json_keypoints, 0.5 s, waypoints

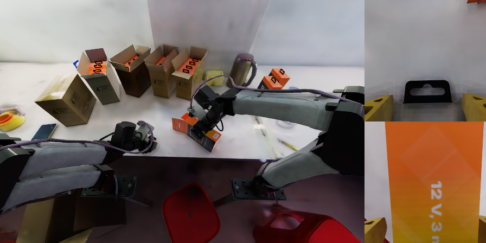R 235 -83 93, 20 22 -95, 76 -65 1, 77. L 222 179 13, 60 -41 -68, -56 -83 0, 63. Camera -105 5 579, 62 1 -78, 2 -100 0
{"right": {"points": [210.1, -109.3, 207.5, 198.0, -51.0, 92.6, 271.1, -114.3, 93.5]}, "left": {"points": [149.7, 228.3, 94.4, 198.9, 144.4, 12.7, 245.7, 213.1, 12.6]}}

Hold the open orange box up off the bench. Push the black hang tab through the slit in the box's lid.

{"right": {"points": [208.5, -112.1, 198.6, 195.7, -55.1, 83.3, 268.1, -118.3, 84.1]}, "left": {"points": [149.6, 228.4, 94.2, 199.1, 144.7, 12.6, 245.5, 212.8, 12.5]}}
